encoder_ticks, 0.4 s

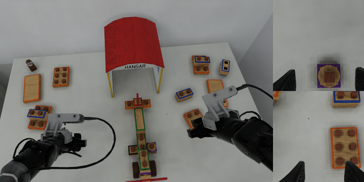R joints 28 64 -44 -13 44 22, 252 -183 175, 52 12 -85, 24 -97 0, 42. L joints -14 81 -29 8 14 -13, 279 236 67, 44 -6 -89, -12 -99 0, 60. Camera 31 36 772, 50 -6 -86, -11 -99 0
2366,2774,1547,1905,2544,2298,42,1886,2974,1714,2142,2207,1902,60

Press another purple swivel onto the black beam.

2299,2700,1595,1996,2498,2144,43,1867,2965,1698,2106,2308,1931,62
